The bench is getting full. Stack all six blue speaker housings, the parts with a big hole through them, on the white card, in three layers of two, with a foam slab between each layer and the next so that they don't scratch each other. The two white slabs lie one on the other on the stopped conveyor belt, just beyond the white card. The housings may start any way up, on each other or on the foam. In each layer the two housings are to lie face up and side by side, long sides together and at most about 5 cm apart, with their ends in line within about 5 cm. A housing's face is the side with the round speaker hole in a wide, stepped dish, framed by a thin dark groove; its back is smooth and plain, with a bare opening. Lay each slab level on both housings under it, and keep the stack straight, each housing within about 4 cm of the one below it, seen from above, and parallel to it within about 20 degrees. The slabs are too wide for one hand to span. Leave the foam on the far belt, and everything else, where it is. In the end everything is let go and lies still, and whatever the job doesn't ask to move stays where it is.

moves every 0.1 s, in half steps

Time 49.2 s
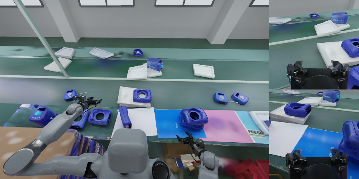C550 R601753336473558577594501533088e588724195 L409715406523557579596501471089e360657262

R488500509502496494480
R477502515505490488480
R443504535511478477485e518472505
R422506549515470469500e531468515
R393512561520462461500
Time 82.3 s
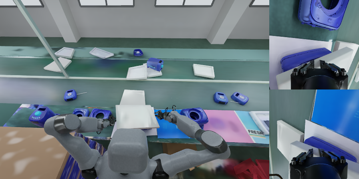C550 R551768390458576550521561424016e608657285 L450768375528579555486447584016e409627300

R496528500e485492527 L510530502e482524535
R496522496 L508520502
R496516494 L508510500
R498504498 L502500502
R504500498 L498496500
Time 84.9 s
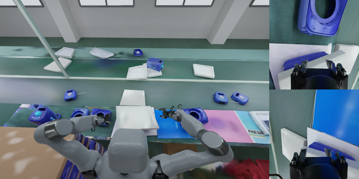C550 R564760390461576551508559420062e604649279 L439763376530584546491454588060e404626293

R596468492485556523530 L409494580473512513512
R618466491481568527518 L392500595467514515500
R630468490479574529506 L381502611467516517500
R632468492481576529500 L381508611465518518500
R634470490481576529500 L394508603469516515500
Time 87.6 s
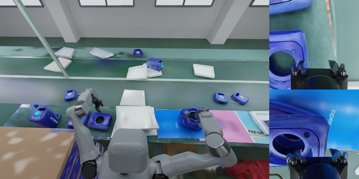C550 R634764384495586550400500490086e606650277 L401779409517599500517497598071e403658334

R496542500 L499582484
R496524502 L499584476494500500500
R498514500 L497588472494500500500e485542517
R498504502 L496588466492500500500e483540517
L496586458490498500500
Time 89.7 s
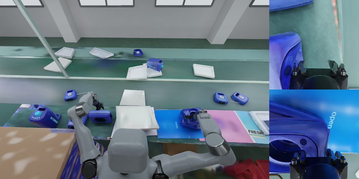C550 R634768384494586550401500490053e608653278 L401790407517599497517500598069e402664337

R474472495500494500490 L502484534
R452458496500486500490 L502476548500498500500
R418452494502476498490 L505454558502490500500
R395456489502472498490 L506438556502482500500
R369462484502466502490 L510408542504470498500
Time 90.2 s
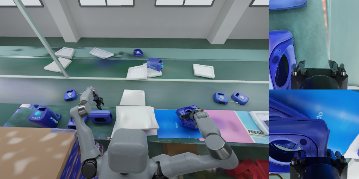C550 R616761381486587548404500473053e602645274 L402780417518598498506500600069e403665338

R365466482500464500490 L513390527506462498500
R361466482500462500490 L514376507508454496500
R359464484502462500490 L518378491506450496500
R361466482502462500490 L519392469506446496500e519400427
R359466482502462500490 L524406455506444496500e524398417
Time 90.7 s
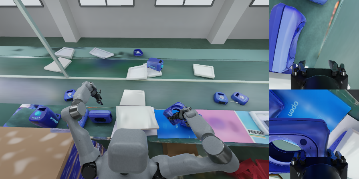C550 R582754376472587540417499444053e596638271 L407752417519597513461495592069e404646324

R359466482502462500490 L525434423504440496500
R361468480502462500490 L532454404504438496500
R361474480502462500490 L541474380502438494500
R361480480502462500490 L544484370504438494500
R361486478500462500490 L544494366504438494500e550432370
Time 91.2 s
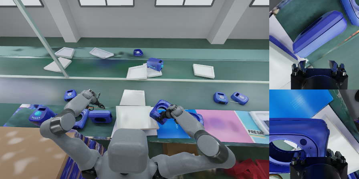C550 R551748371461587531437500422053e590634273 L414743396513596527420494559069e405627297

R361490476500462500490 L542500366504440494500e575442379
R359494478500462500490 L529514381506444498500
R359496476500462502490 L525526395508450498500
R361498476500462502490 L521552423512460495500e506492448
R361498476500462500490 L516572445516470497500e465506484
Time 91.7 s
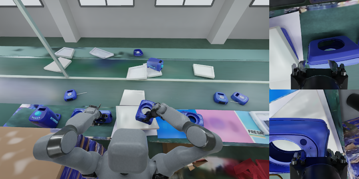C550 R517747366453587517466500406053e582631285 L422747372502592540401495514069e420617274

R361496476500462500490 L518596463518478493500
R361496478502464500490 L515610477520486495500
R367500480502466500490 L507612482516488497500e449538616
R369502482500466502490 L505604484514490497500e450552628
R397508487500472502490e459516562 L508574490510494498500
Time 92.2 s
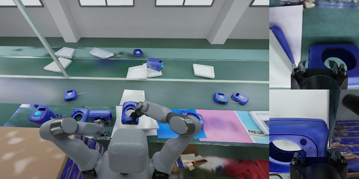C550 R481749359450587500499499400053e565629302 L424771370498581558400498499069e408625295

R422514491502478500490e474522555 L503552486502498500500
R456516496500488500490 L504524496
R476512497 L500510498e482510509
R492504502 Le482506499
R494498500e506506504
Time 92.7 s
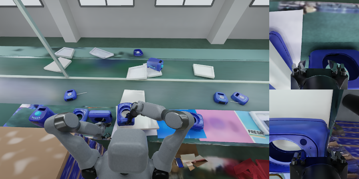C550 R474752358450587496506499400053e562633310 L425776368497581558400498498069e406629303

R494496502e508504502
R496496502
R496496502
R496496502
R496496502
hold
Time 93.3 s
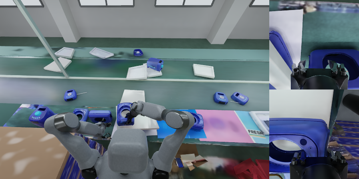C550 R473752358450587496507499400053e563633310 L425776369497581559400498498069e406629303

hold
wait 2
R500504500 L500504506502500498517
R500510500 L501508512504500498517
R500522498 L501518526506502498513
R502532496e515522521 L502526536510504498500
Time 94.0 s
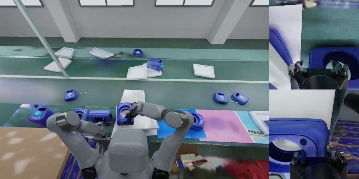C550 R473754359450587497506500400053e563634312 L425777373499578562400499499086e405632307

R504534494e517524523 L500530546510504496500
R500530494 L500534548510504496500e468550551
R500520494 L498524546508502498500e466544538
R500514496 L500520534504500498500
R500508496 L501508524
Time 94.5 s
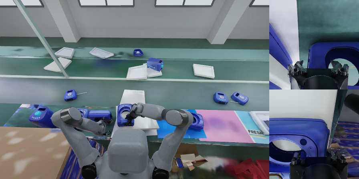C550 R473759359450587497506500400053e565638315 L425783384502574568400501502086e400641317

R502506498e514512507 L501504514
R502504498e514512505 L502502506e476510495
R502504496 Le476510495
R502504496
R502504496
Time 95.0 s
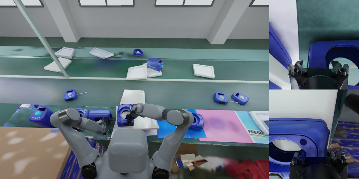C550 R473759359450587497506500400053e566639316 L425783385502574568400501502086e397642317

R502504498
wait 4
R500500498500500500524 L500500498500500500460
R500500498500500500524 L500500500500500500460
R500500500500500500520 L500500500500500500460
R500500502500500500507 L500500498500500500475
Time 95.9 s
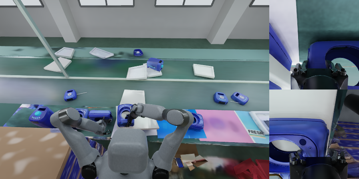C550 R473759358450587496507499400075e566639316 L425783385502574568400501502050e397642317

L500500498500500500483
L500500500500500500483
L500500500500500500483
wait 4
R500492498 L502490500
R500482498 L502480500
R498460502 L508448502502510498490
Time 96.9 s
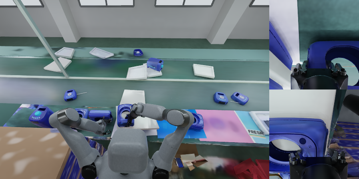C550 R473758358450587496507499400076e566639315 L425782384502574567400501502049e397641315

R498444504 L512420505504516496490e476454409
R502426510500506504500 L515382511510524496490e476442371
R507420514496510506500 L523362511512532493490
R517420527491520514500 L523348513514536493490
R524424539485530519500 L521344515514536491490
